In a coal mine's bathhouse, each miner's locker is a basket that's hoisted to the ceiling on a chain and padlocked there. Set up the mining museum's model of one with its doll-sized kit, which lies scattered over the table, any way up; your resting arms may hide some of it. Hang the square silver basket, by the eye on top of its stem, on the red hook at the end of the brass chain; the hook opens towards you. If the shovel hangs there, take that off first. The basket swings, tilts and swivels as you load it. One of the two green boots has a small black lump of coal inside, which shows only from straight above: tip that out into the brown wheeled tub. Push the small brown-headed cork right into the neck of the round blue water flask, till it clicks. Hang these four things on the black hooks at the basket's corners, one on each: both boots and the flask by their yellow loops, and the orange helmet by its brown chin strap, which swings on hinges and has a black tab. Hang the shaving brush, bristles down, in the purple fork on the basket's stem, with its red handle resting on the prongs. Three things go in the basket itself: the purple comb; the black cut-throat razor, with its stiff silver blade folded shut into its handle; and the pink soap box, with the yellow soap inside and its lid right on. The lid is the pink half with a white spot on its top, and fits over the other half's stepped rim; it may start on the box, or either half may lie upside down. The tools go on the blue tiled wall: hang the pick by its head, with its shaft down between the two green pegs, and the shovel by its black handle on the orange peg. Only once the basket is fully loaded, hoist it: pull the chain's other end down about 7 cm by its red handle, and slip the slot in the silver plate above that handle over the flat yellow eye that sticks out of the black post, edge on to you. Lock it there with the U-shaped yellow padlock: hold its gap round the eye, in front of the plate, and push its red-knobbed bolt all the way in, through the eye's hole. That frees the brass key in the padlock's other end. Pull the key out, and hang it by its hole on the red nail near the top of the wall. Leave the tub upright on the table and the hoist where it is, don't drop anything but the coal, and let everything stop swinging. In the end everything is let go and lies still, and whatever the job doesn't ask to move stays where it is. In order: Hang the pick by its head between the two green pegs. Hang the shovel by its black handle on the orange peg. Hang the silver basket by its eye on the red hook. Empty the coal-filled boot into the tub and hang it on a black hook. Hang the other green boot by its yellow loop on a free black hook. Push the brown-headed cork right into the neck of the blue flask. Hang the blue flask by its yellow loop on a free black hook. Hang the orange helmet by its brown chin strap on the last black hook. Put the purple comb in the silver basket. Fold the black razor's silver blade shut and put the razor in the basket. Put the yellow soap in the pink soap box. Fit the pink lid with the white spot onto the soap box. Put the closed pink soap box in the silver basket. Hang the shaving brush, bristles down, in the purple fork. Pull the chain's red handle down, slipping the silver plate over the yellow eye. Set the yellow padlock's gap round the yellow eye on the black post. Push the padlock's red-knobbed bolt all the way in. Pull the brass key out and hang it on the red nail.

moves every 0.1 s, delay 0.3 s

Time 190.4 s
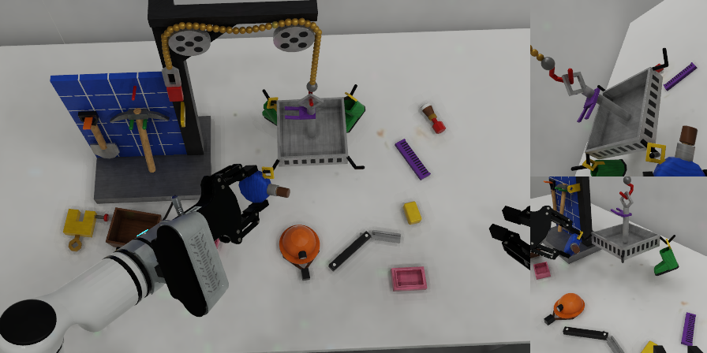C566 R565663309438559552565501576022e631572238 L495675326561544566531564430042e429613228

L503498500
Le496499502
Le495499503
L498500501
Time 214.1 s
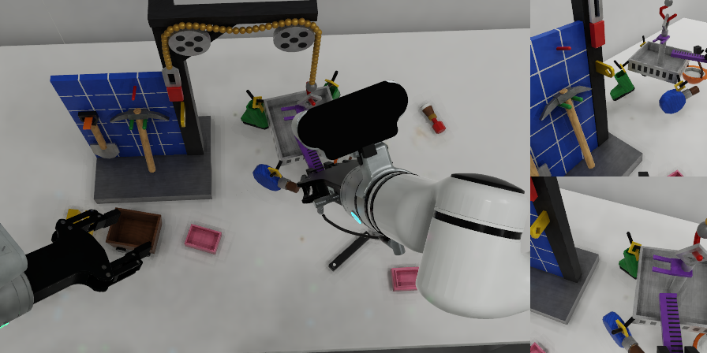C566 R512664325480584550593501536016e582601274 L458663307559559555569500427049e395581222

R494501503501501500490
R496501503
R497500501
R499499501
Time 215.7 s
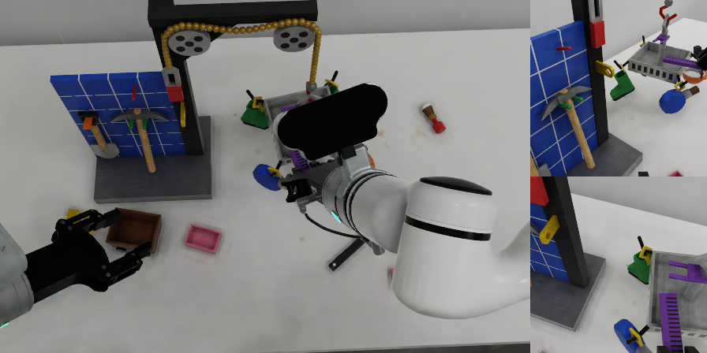C566 R509665327480584550593501536016e578600276 L458663307559559555569500427049e395581222

R496500514
R497501510499500499490e495490509
R497502509e495490509
R498504507
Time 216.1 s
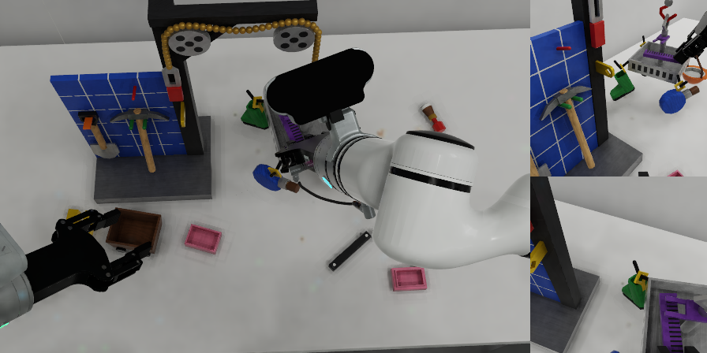C566 R507665336481584551593499537016e575597279 L458663307559559555569500427049e395581222

R499508502
R499508499
R498508498
R499509498
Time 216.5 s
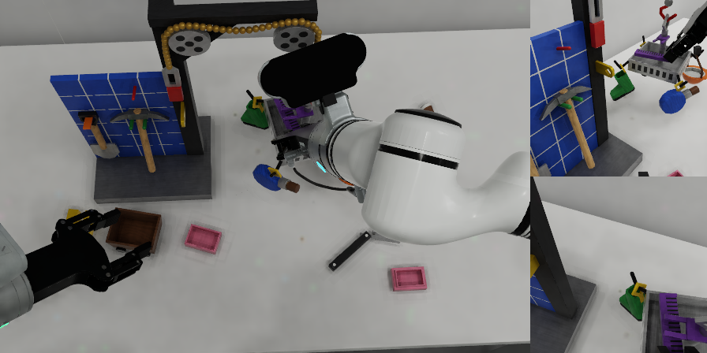C566 R506666339482584551593499536016e573595282 L458663307559559555569500427049e395581222

R499510498
R499510497e500497502
R499507497e501495504
R501504498
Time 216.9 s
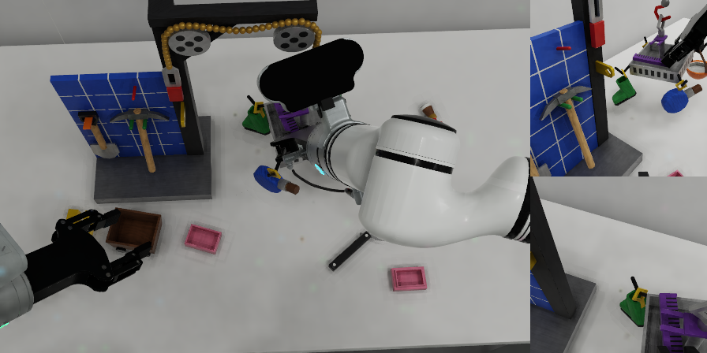C566 R506668340481584551593499536016e573595281 L458663307559559555569500427049e395581222

R502502499
R501503498
R501503498
R501503497
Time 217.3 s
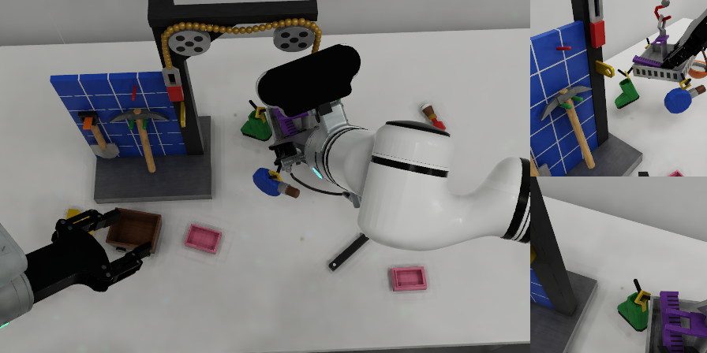C566 R506670339481584551593499537016e573595282 L458663307559559555569500427049e395581222

R501502497
R501502498
R501502499
hold
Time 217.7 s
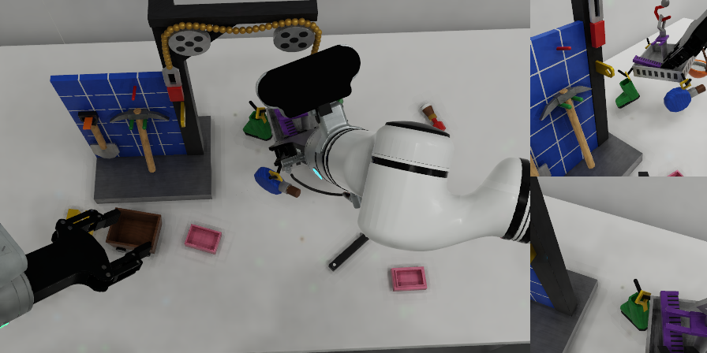C566 R506670339481584551593499537016e573595282 L458663307559559555569500427049e395581222

hold
hold
hold
R500501499500500500514
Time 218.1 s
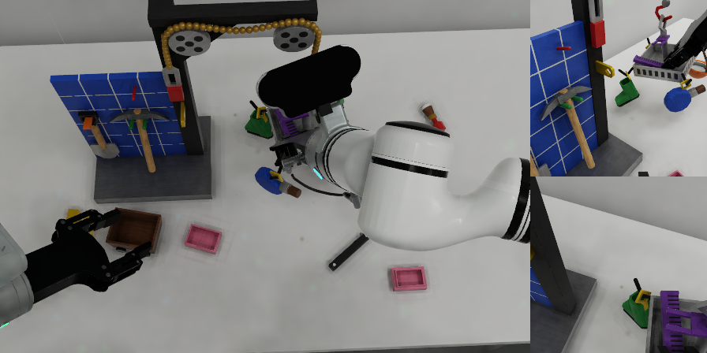C566 R506670339481584551593498537016e573595282 L458663307559559555569500427049e395581222

R500500499500500500508
R499499500500500500505
R498497502
R498498502
R498498501
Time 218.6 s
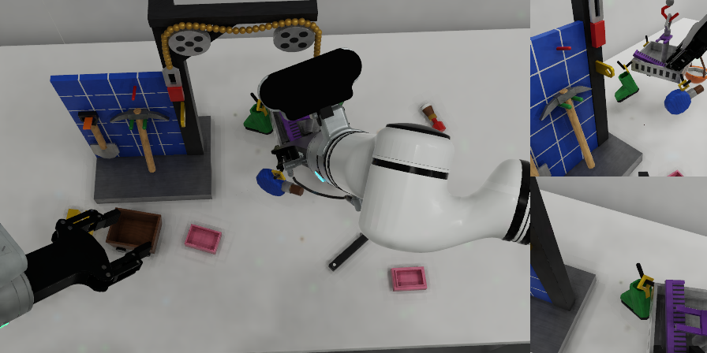C566 R507671339482585550593498536024e573595282 L458663307559559555569500427049e395581222

R500490496
R502482490
R506479489
R509480489
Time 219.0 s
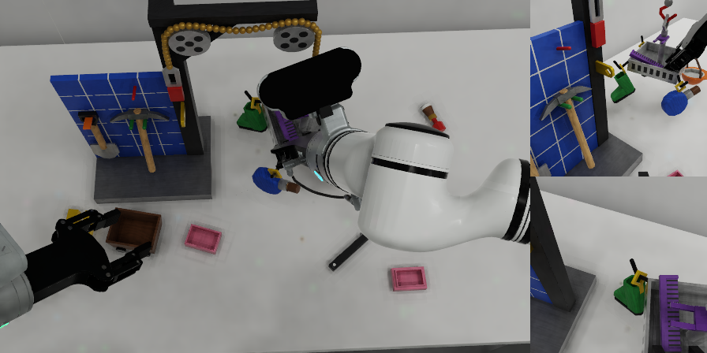C566 R506670338482585550593498537024e573594282 L458663307559559555569500427049e395581222

R506488495
R504497499
R503500501
R502500501
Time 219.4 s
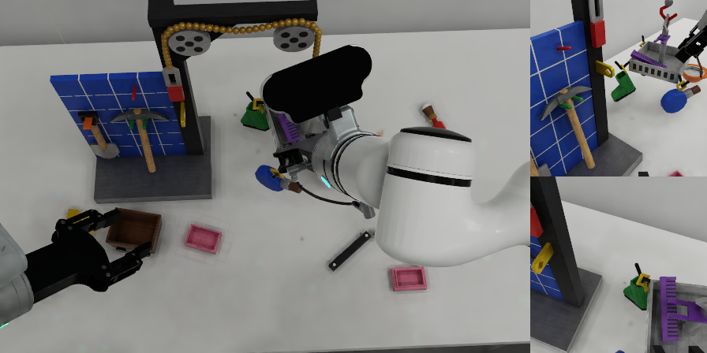C566 R507662334481584550593499537024e576593283 L458663307559559555569500427049e395581222

R502500501
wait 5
R500502501507499503500
R500505503514498506500
R499509503514498506500
R497509505512499505500
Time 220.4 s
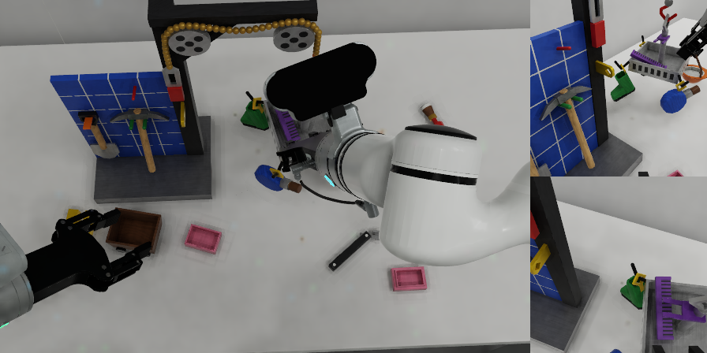C566 R508662334481583552593499537024e577594282 L458663307559559555569500427049e395581222

R496506502506499503500
R496506500
R496505503
R496505503
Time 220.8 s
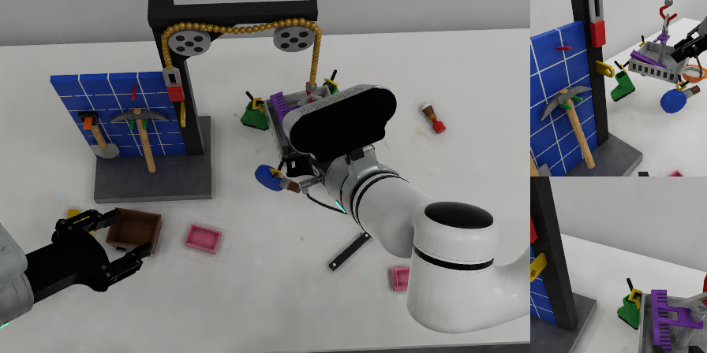C566 R508665336474571565593499538024e582600275 L458663307559559555569500427049e395581222

R495504503
R494504503
R495505503
R495503502
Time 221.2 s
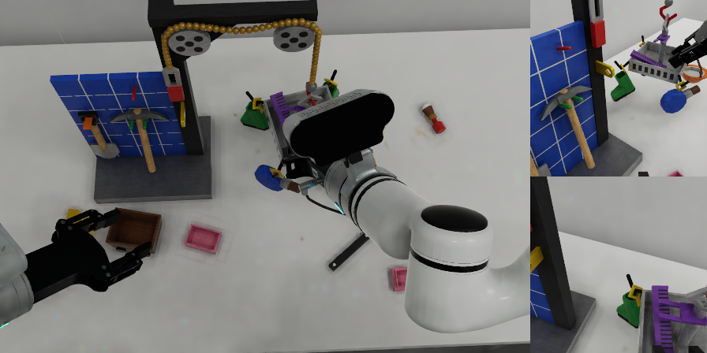C566 R508667338474571565593499538024e582601274 L458663307559559555569500427049e395581222

R496501500e499497504
R496499499e500496504
R498499499
hold
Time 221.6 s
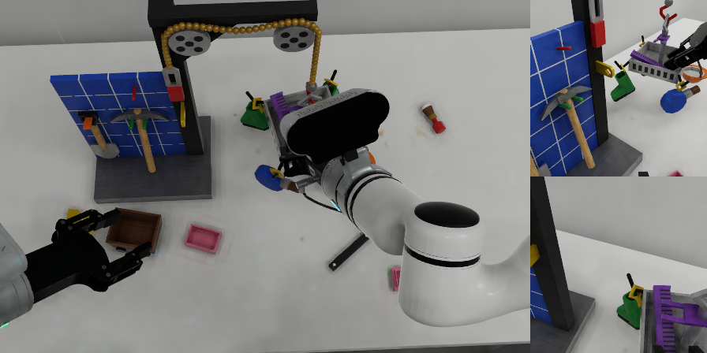C566 R507669339474571565593499537024e581601274 L458663307559559555569500427049e395581222

R498500499
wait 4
R498502502
R497504503500499501500
R497503502
R498504502
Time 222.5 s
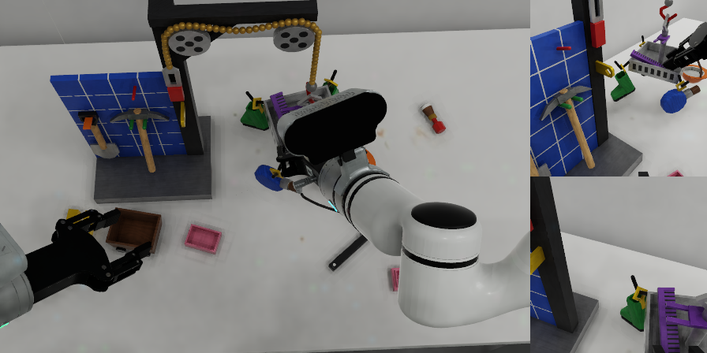C566 R506669339474571565592499538024e581600275 L458663307559559555569500427049e395581222

R500505504
R499503502
hold
hold
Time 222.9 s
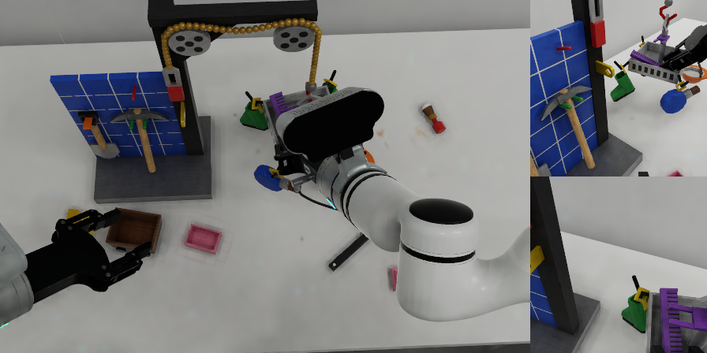C566 R506670340472571565592500539024e580600275 L458663307559559555569500427049e395581222

R499500500500500500484
R499500500500500500484
R499500500500500500491
Re499497504
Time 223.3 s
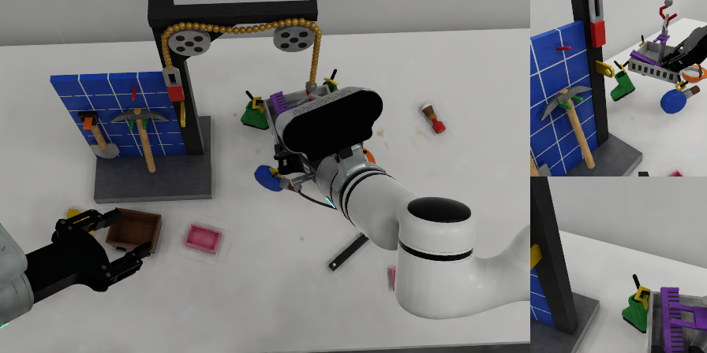C566 R505671340472571565592500539017e580600275 L458663307559559555569500427049e395581222

Re499497504
hold
R500500500
hold
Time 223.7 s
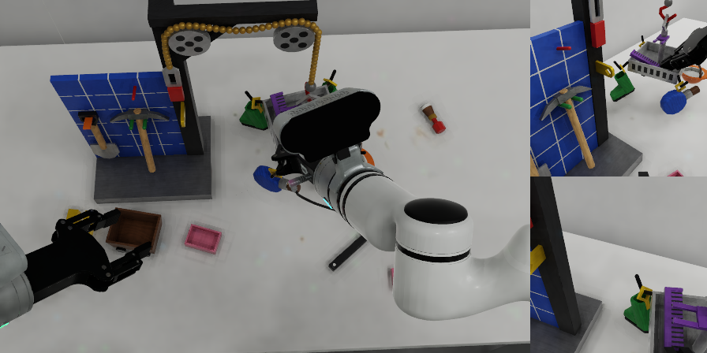C566 R505671340472571565592501539006e579600276 L458663307559559555569500427049e395581222

hold
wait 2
R500498500
R500497499499500500500
R500497500497503499500
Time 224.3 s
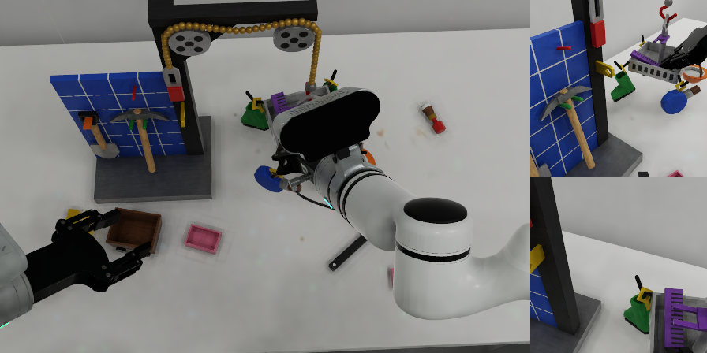C566 R505671340472571565592500539006e579600276 L458663307559559555569500427049e395581222

R501497503495505498500
R497497503494506498500
R497498503493506498500
R497499501496503499516e489491509
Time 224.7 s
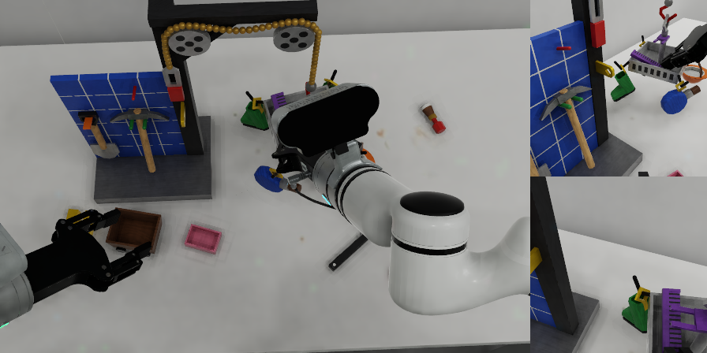C566 R505670340475573564593500536006e578599278 L458663307559559555569500427049e395581222

R498499500499501500516e497494505
R501500500500500500511
hold
hold
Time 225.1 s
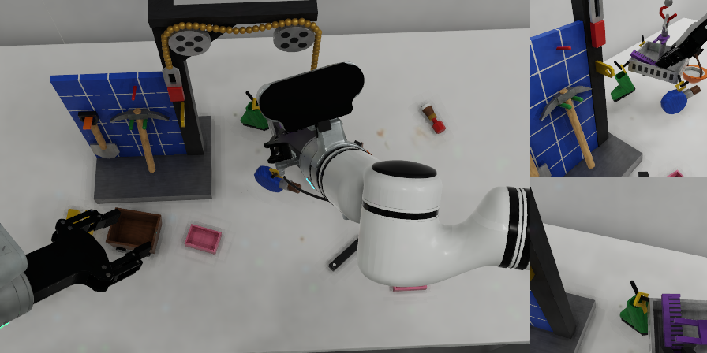C566 R504669341480578560595501530019e572596281 L458663307559559555569500427049e395581222

hold
hold
hold
hold
hold
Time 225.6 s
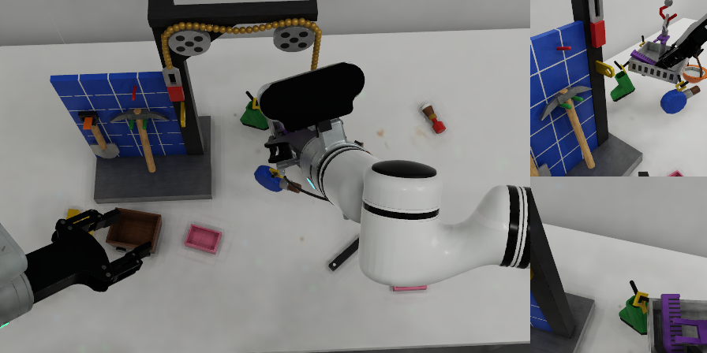C566 R504669341481578560595501530021e572595281 L458663307559559555569500427049e395581222

hold
R500502500
R499503501
R500505501
R499505500500500499500
R498503500e496497503
R498500500e497496503
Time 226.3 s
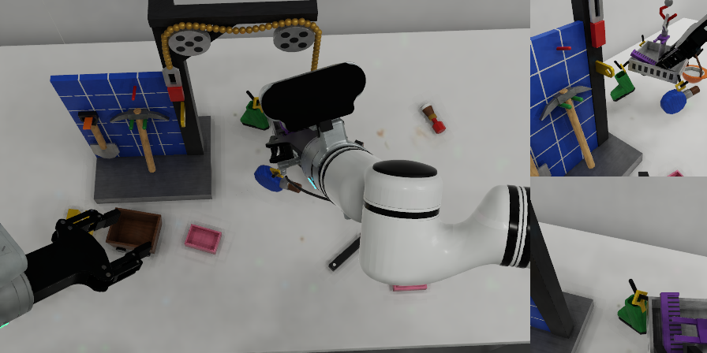C566 R505670342481578560595501530021e572595281 L458663307559559555569500427049e395581222

R498499500500499500488
R501500500500500500488
R500500500500500500492
R500500500500500500493
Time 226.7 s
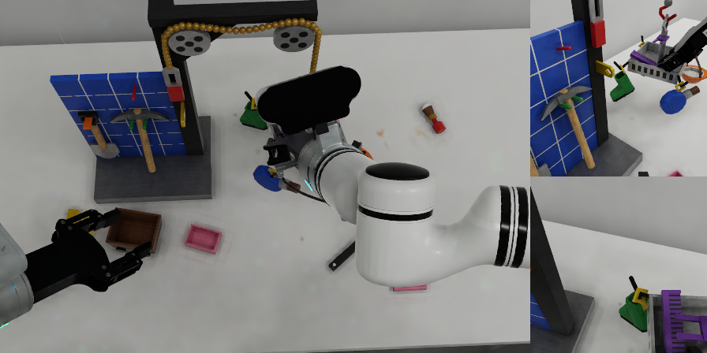C566 R504671341481578560595500530019e571595282 L458663307559559555569500427049e395581222

R500499500500500500493
R500500500500500500493
hold
hold
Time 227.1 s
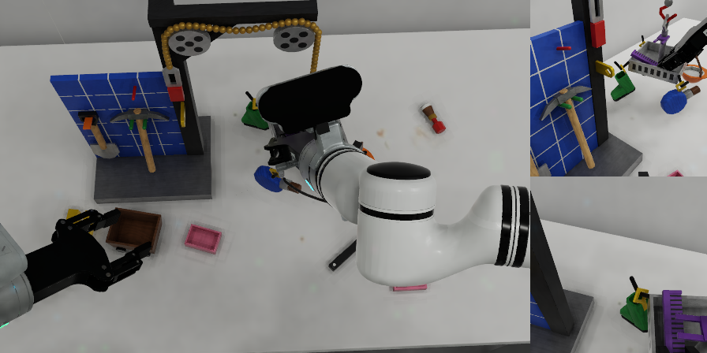C566 R504671341481578560595500530016e571595282 L458663307559559555569500427049e395581222

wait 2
R501497498500501498490
R502494496499503497490
R500495493498502498490
R499497492497500499490
R500499493497500500490
R501499496495500499490
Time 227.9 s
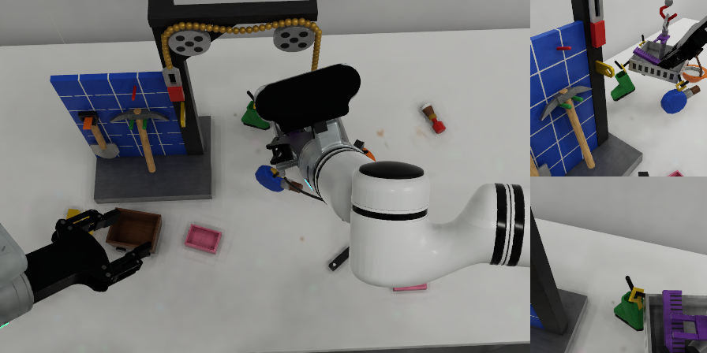C566 R505670341485579560596497528016e570594282 L458663307559559555569500427049e395581222

R502501497493500498490e496487509
R501502500492501498490e494485511
R500503501492500498490
R499501501495500499490
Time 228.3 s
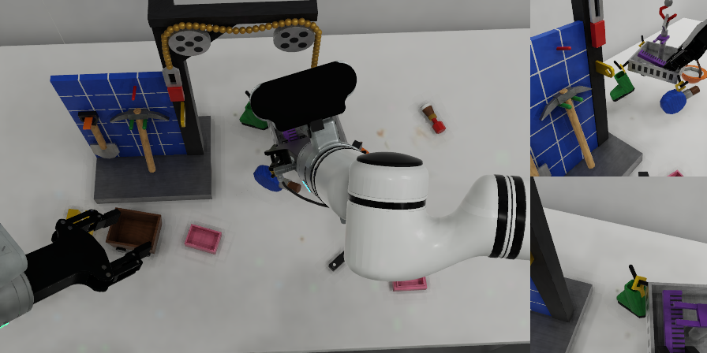C566 R505670338486583554596498528016e569592283 L458663307559559555569500427049e395581222

hold
hold
hold
hold
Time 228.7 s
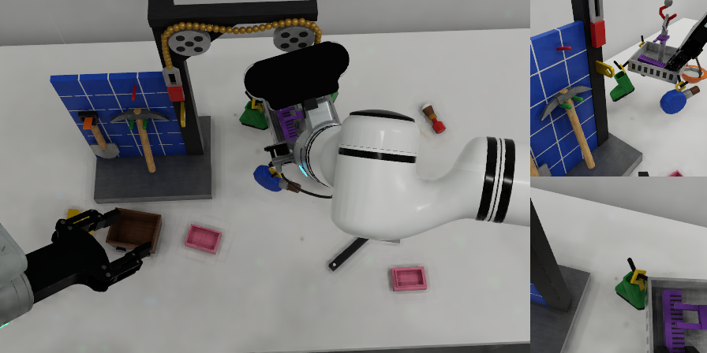C566 R506671338488587547596497528016e567588286 L458663307559559555569500427049e395581222

R500500500500500500514
R500500500500500500507
hold
hold
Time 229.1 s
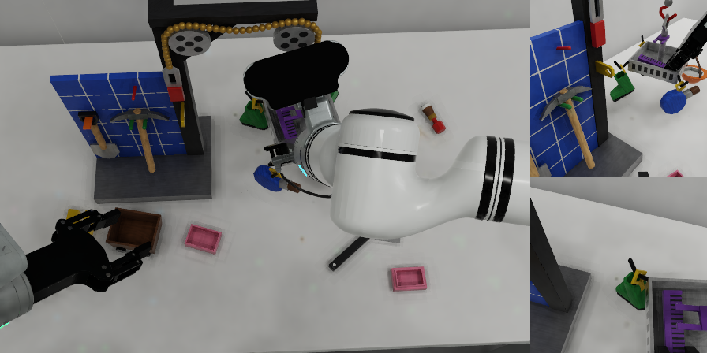C566 R506671338488587547596497528016e567588286 L458663307559559555569500427049e395581222

hold
hold
hold
R501491495
